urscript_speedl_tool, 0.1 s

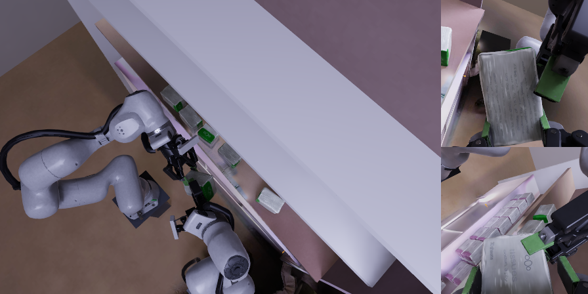R -93 986 132, -39 64 66, -19 -76 62, 87. L -102 999 173, 48 53 -70, -55 -44 -71, 51. Camera 1237, 0 96 28, 100 0 0

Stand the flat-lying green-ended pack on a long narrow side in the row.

speedl(in_tool([-0.002, 0.003, -0.014, 0.00, 0.00, 0.00]), a=5) # right
rq_move(1) # right
speedl(in_tool([0.000, 0.000, 0.000, 0.00, 0.00, 0.00]), a=5) # left
rq_move(224) # left
